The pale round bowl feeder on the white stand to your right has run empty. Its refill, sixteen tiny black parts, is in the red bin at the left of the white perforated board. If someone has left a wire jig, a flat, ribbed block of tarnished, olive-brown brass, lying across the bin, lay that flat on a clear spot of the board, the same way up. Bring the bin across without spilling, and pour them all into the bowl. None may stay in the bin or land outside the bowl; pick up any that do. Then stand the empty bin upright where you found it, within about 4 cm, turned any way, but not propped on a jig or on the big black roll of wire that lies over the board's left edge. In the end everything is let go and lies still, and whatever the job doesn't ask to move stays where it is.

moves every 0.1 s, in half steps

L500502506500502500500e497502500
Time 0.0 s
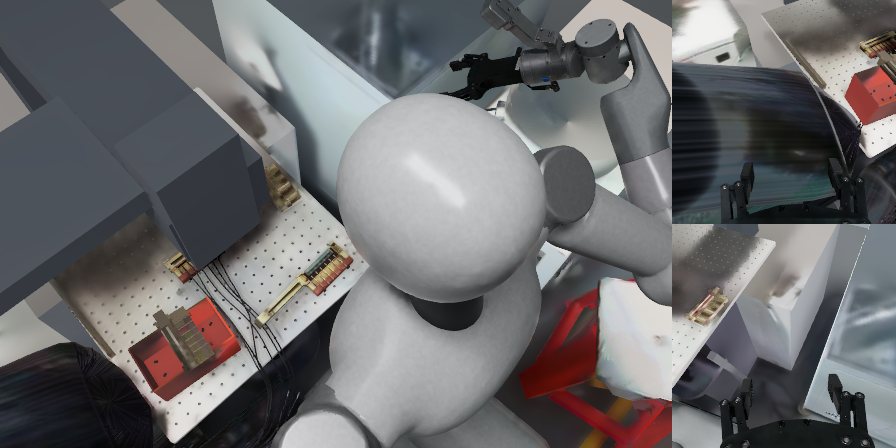C563 R552718428423557528534501594071e630710340 L395720249474559576595502532071e490687192

L502510524500508503500e490510502
L505520551500518506500e479520505
L509526576500526508500e465530509
L514528597499534513500e455534513
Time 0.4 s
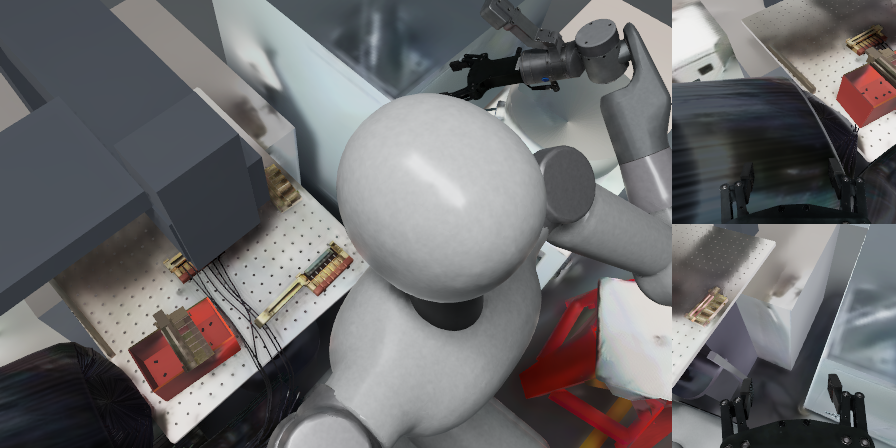C563 R552718428423557528534501594071e630710340 L396725260481559579598506519071e485691194

L521528614498542517500e446536518
L528524623497550521500e436534523
L534518629495554526500e430528526
L538512627494556530500e426520530
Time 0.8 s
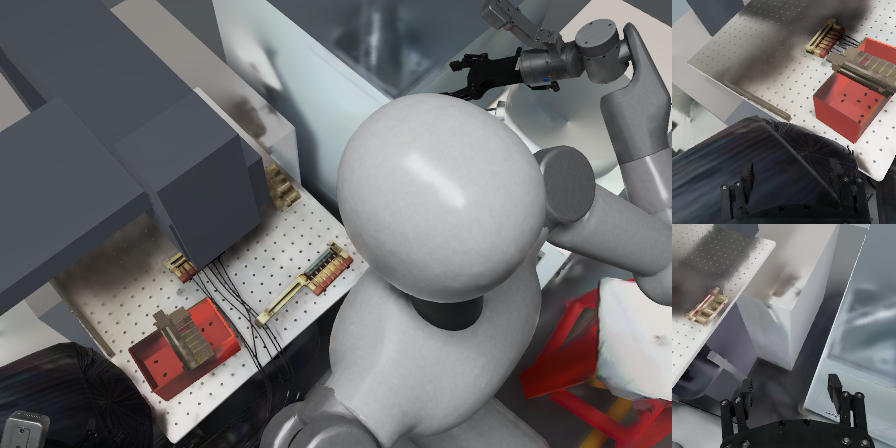C563 R552718428423557528534501594071e630710340 L402731284500561579596522483071e473697198

L544508618490558534500e426510533
L546504604488560537500e426500533
L545502587486558539500e431488531
L537502566483556542500e438480530
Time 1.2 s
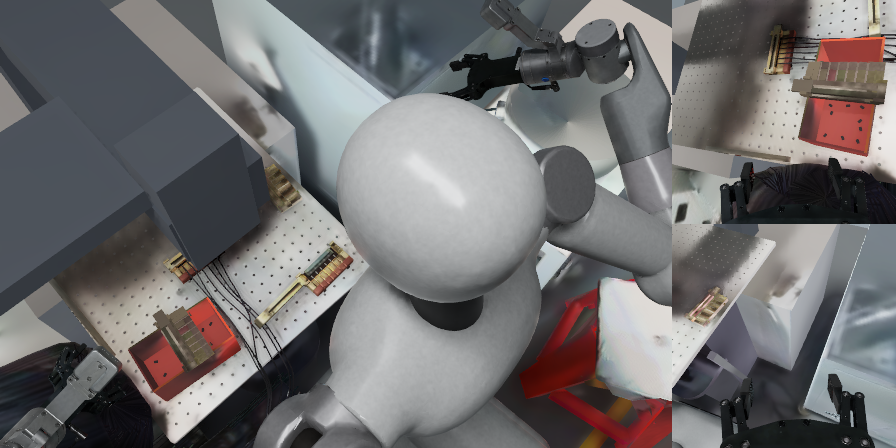C563 R552718428423557528534501594071e630710340 L411734303514571569571542443071e459697204

L532502548482552540500e446472527
L523502532481548539500e456466522
L513502515482542538500e463464517
L507502504483536533500e474464511
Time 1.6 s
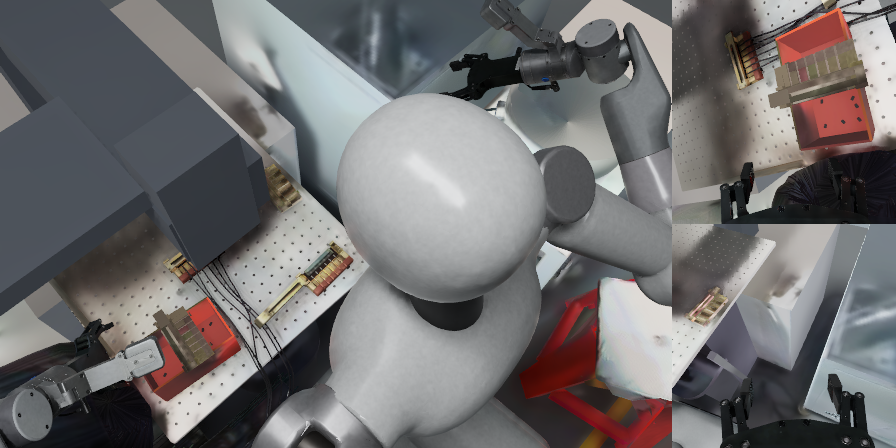C563 R552718428423557528534501594071e630710340 L415735308513583554535547419071e450690209

L503502497484530529500e481468509
L498500493486524525500e486472506
L497500492489516517500e492478503
L497498494493508510500e496486502
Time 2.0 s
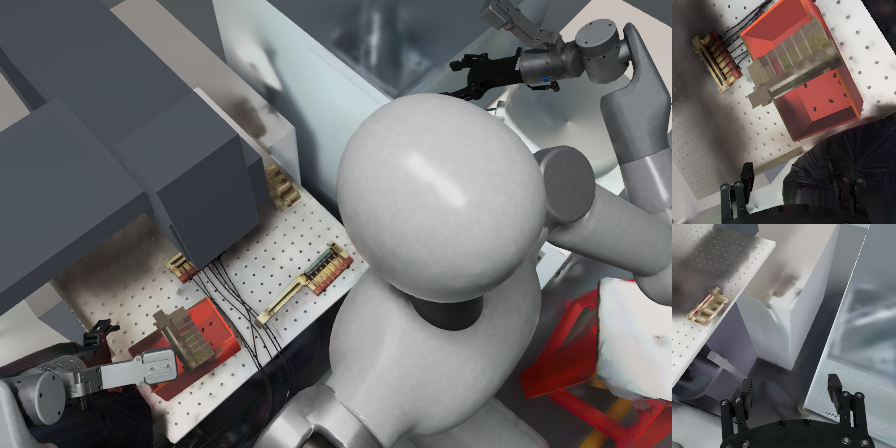C563 R552718428423557528534501594071e630710340 L414736307507589544516543411071e447685210

Le499494501
hold
hold
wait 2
L501500501e499500501
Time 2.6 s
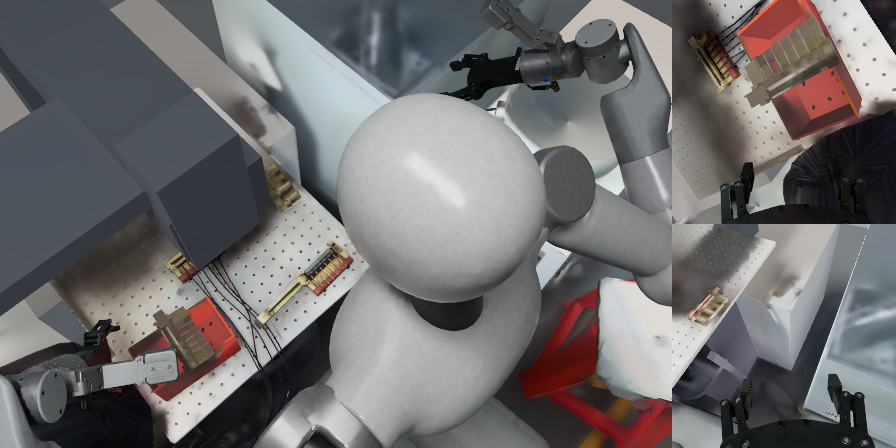C563 R552718428423557528534501594071e630710340 L414735307506590544515542411071e447685210

L504502504500504500500e499502501
L510506507501508501500e496506504
L512506511500512503500e496510504
L521510516500514503500e492512509
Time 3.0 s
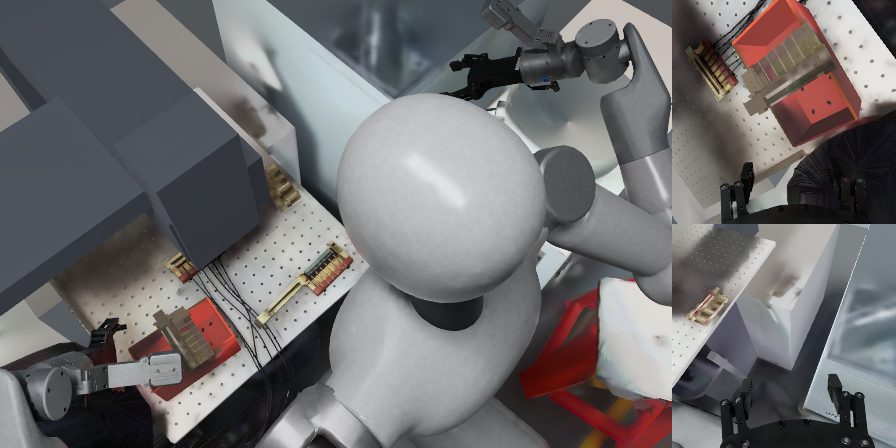C563 R552718428423557528534501594071e630710340 L416737308508590543509542410071e446686211

L522508520500518506500e491512510
L527508524500522506500e488512513
L528508528502524507500e485512516
L531508531500526508500e485512519
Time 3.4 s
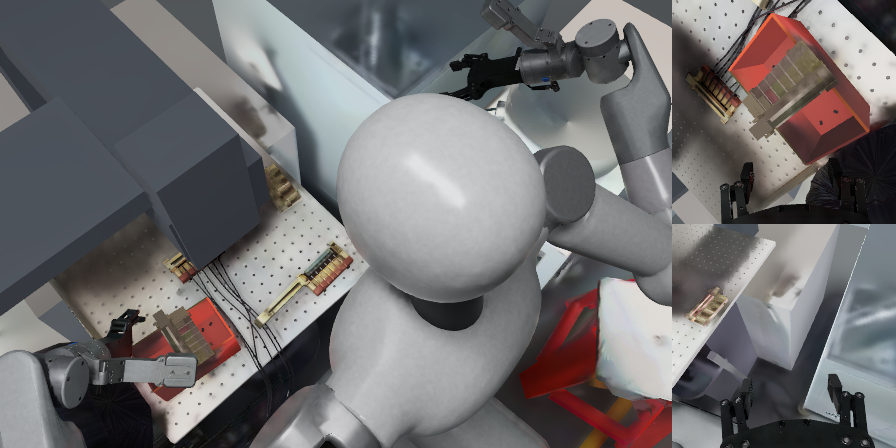C563 R552718428423557528534501594071e630710340 L421739312510591541492542409071e444688214

L535508532499528510500e481510523
L535508532499532513500e480506525
L535506530498534514500e477500528
L534504528496534516500e476496529
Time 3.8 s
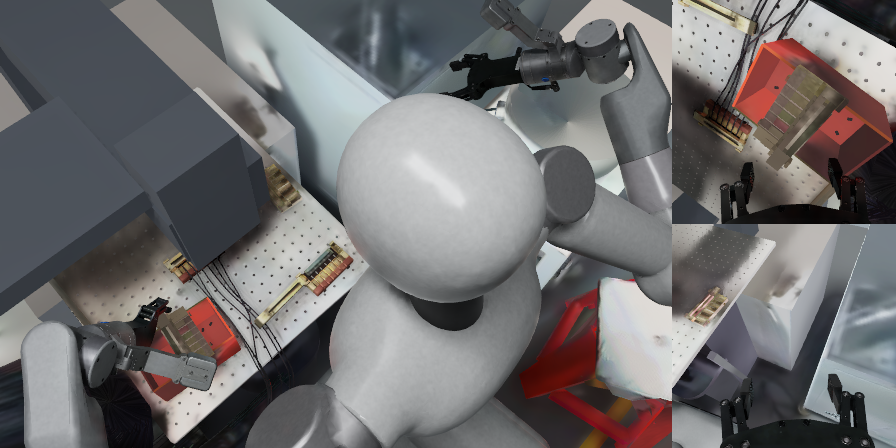C563 R552718428423557528534501594071e630710340 L428741318510593536468538413071e439688219

L531504526495536517500e474492531
L528504520494536516500e474488531
L523502516492534517500e476482529
L517502511492532520500e477478528
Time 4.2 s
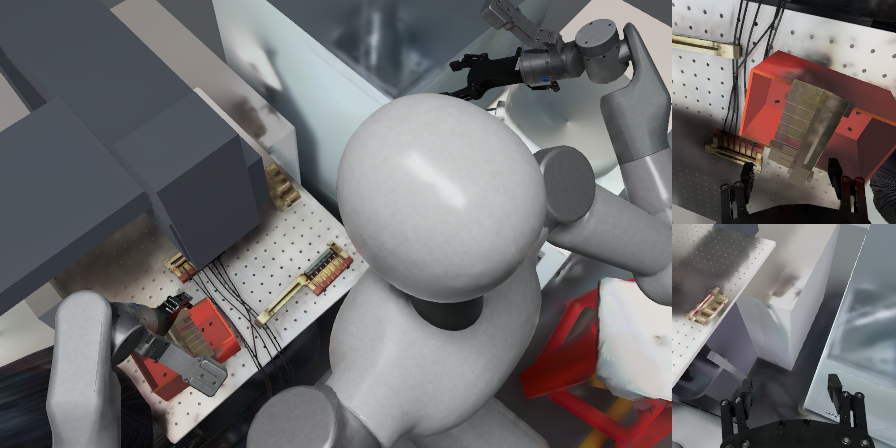C563 R552718428423557528534501594071e630710340 L433743321506595529443527422071e435686225

L513502506492530520500e480476525
L509500502491528519500e483474525
L504500501491526516500e484474523
L500500497491522516500e488474519
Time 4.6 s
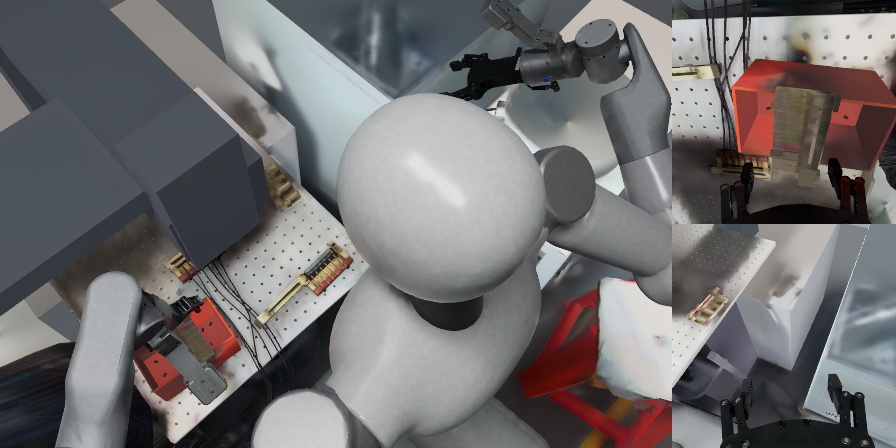C563 R552718428423557528534501594071e630710340 L434744321499598522427514433071e431681229

L498500496492518515500e491476516
L498498496494516513500e492480512
L497498497495512509500e495484509
L499498499496506504500e497490506
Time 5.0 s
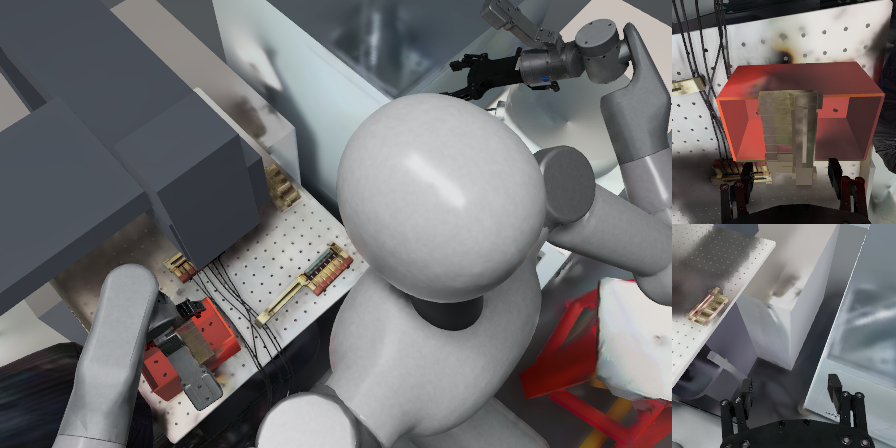C563 R552718428423557528534501594071e630710340 L434744320493598518420506440071e430677231

Le499496501
hold
hold
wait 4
L500512500
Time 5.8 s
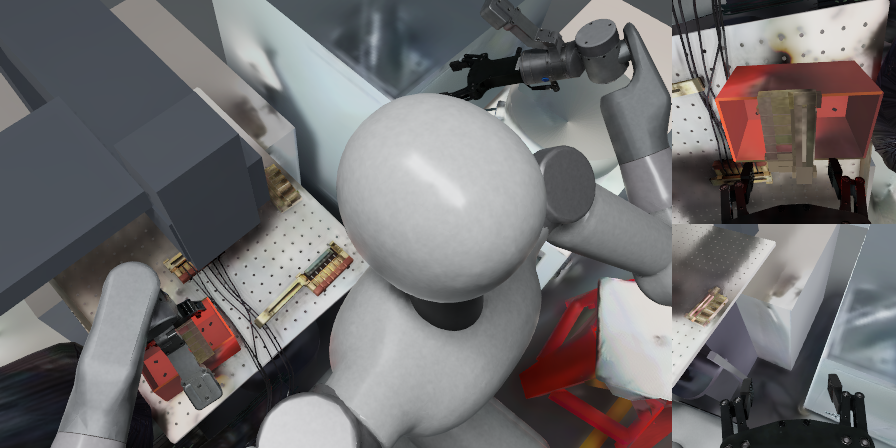C563 R552718428423557528534501594071e630710340 L434744320492598518420505441071e430677231

L500522500
L503528500
L503526500
L503526497e500486500
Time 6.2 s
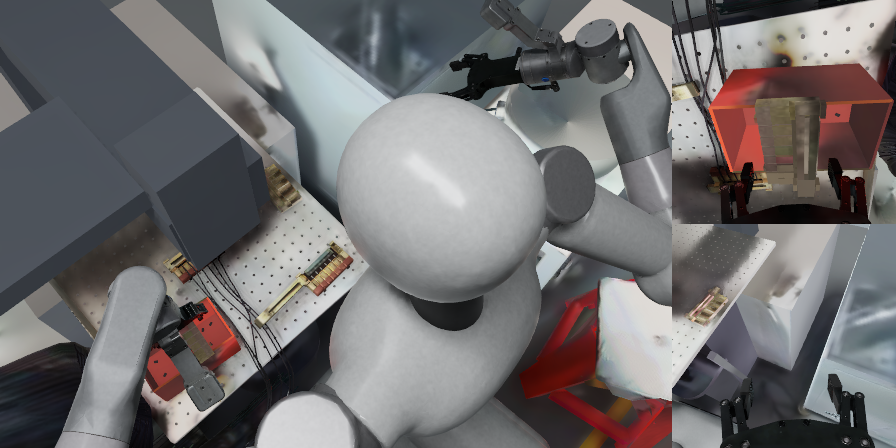C563 R552718428423557528534501594071e630710340 L434748320492598518420504441071e430678232

L501520499e500482500
L497514497
L497514500
L501510499
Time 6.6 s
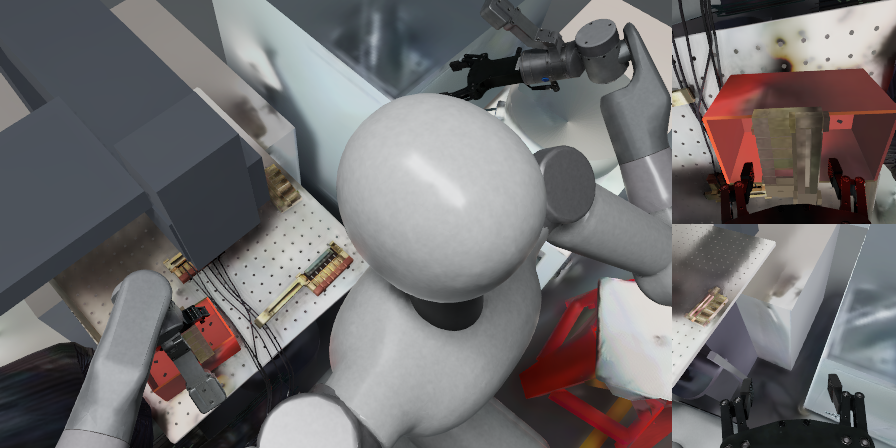C563 R552718428423557528534501594071e630710340 L434751320492598518420505441071e430676232

L501506499500500500470
L500502500500500500470
L501502499501500499480
L501502499501500499488
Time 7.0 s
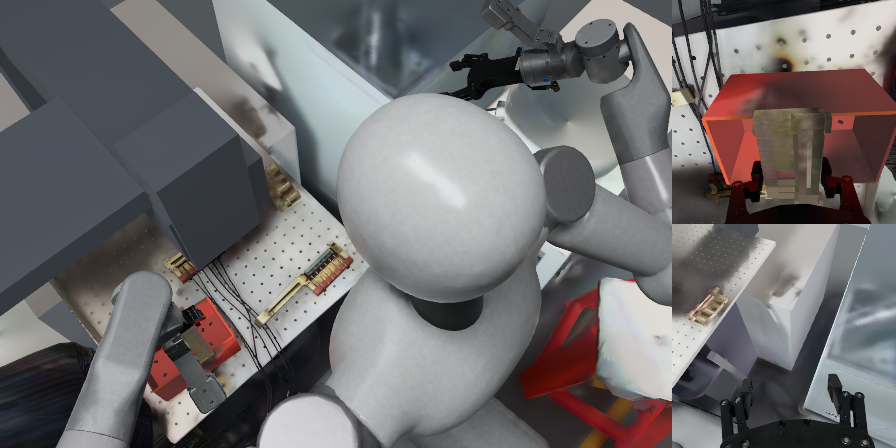C563 R552718428423557528534501594071e630710340 L434752320493598518420505441053e430676232

L501502499500500500488e500492500
L501502499500500500488e499490501
L501486499
L501472499
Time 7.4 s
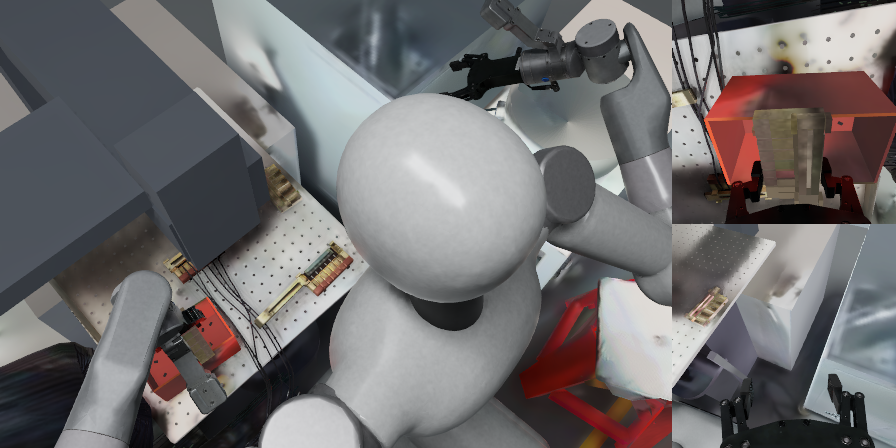C563 R552718428423557528534501594071e630710340 L434750319493598518420505440053e430675232

L499462501
L497458503
L497474503
L496488504e500484500
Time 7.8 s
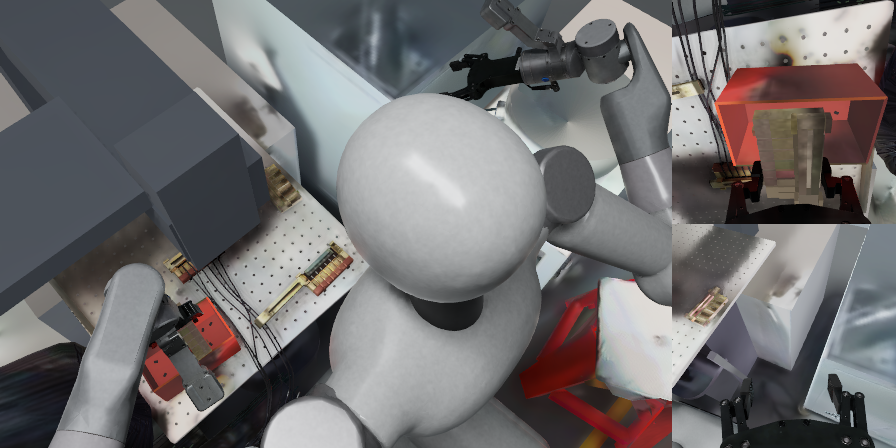C563 R552718428423557528534501594071e630710340 L434745320493598518420505440053e430673231

L499496501e500486503
L496496502
hold
hold
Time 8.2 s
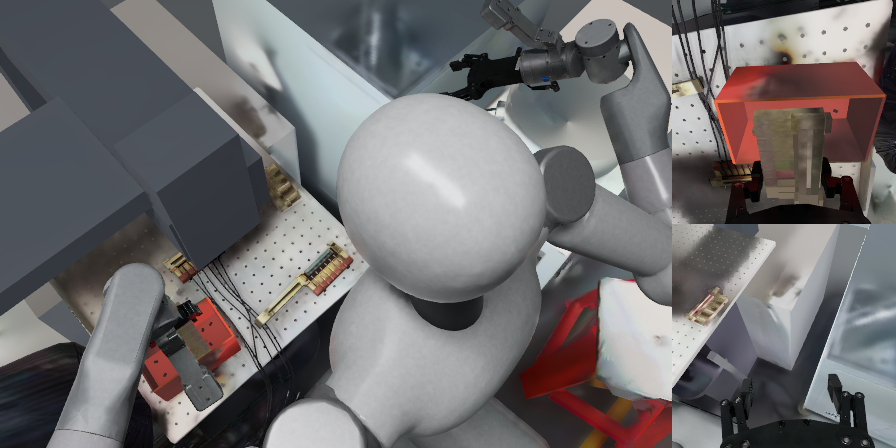C563 R552718428423557528534501594071e630710340 L434744320493598518420505440053e430672231

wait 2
L500500503e499500501
L503500511506498497490e500508500
L507500522511494491490e501518496
L507500528515490489490e504528490
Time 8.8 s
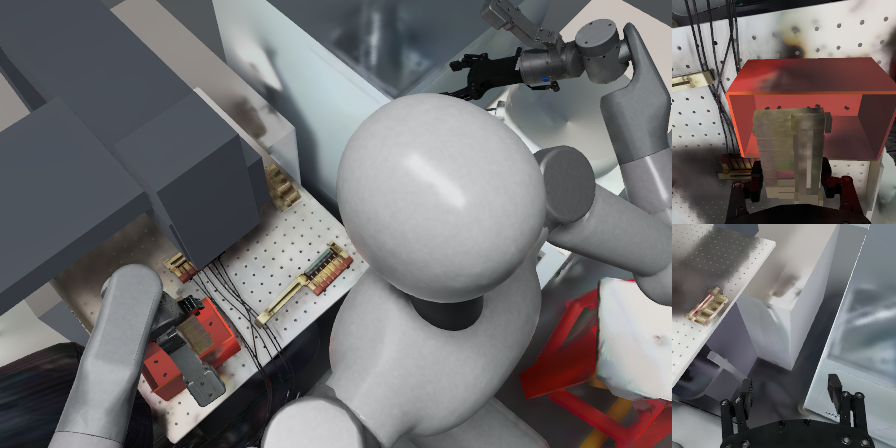C563 R552718428423557528534501594071e630710340 L435744323496597524421511439053e430674230

L503500532519486488490e508534485
L500498535523484483490e510536480
L490496534525480485490e515538478
L479492532526478486490e519536474
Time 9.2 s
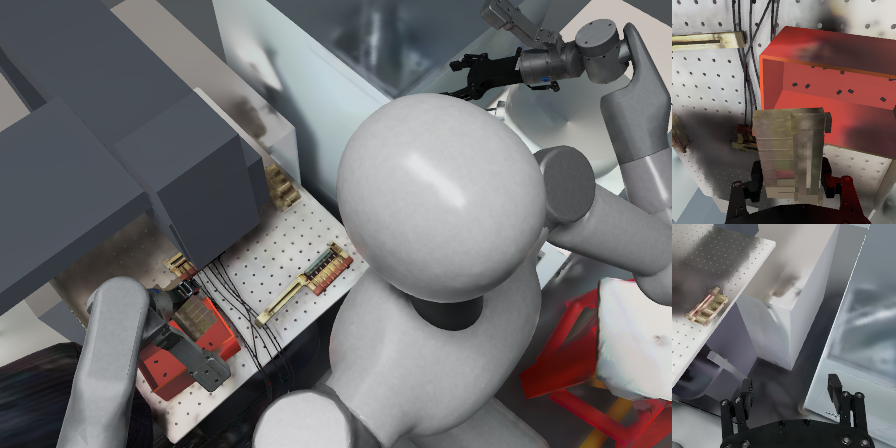C563 R552718428423557528534501594071e630710340 L434742331501591541431530434053e433681227

L470490527526476486490e521534471
L458490519525474490490e524528468
L452490511524474492490e527522468
L446488502522474493490e527516468
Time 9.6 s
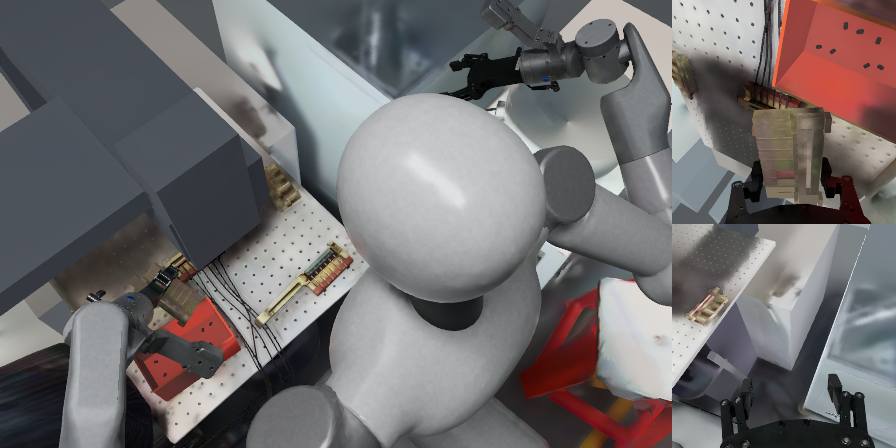C563 R552718428423557528534501594071e630710340 L427739336499583556443545431053e437686221

L439486496520476496490e526510469
L439488490516478501490e523504472
L443488488514480502490e522500476
L453488487513484504490e519498479
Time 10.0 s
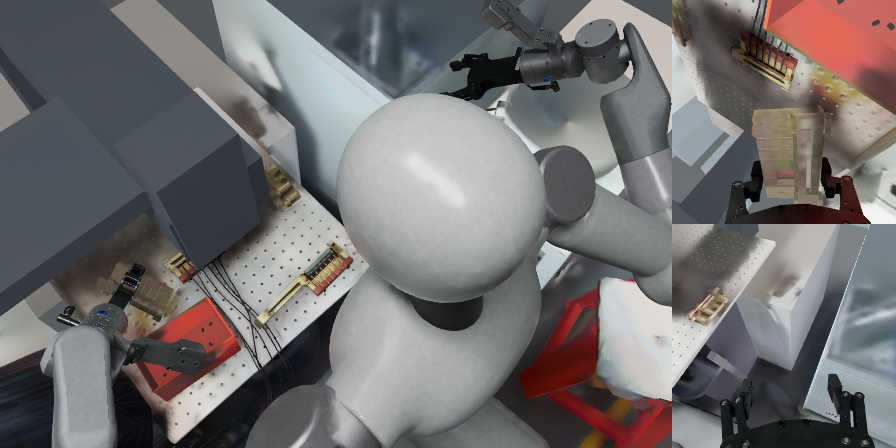C563 R552718428423557528534501594071e630710340 L415736335490575566454555431053e441687216

L458490486510488504490e515496484
L470494489506492503490e509496490
L480498492501494501490e504496496
L491500498e501498499
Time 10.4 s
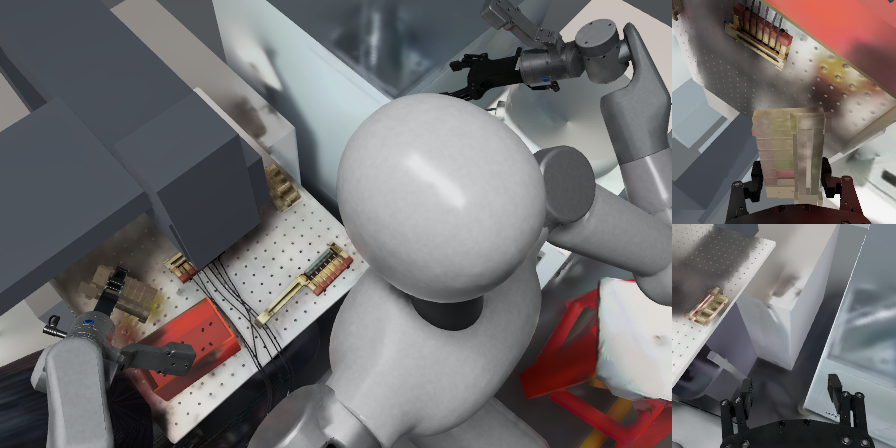C563 R552718428423557528534501594071e630710340 L409734333484571569456557431053e443686213

L496500499
hold
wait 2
L492506500500498497490e497504503
L476524502497492494490e491522516
